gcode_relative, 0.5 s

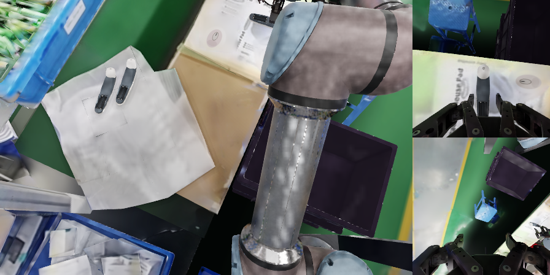R 373 -303 533, 49 -1 -87, -1 100 -1, 88. L 784 278 78, 0 0 -100, -95 30 0, 49. Camera 111 487 912, 27 2 -96, 2 -100 -1

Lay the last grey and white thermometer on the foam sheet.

T2 G91 G1 X1.2 Y1.3 Z-5.7 A0.0 B0.0 C0.0 S49.8
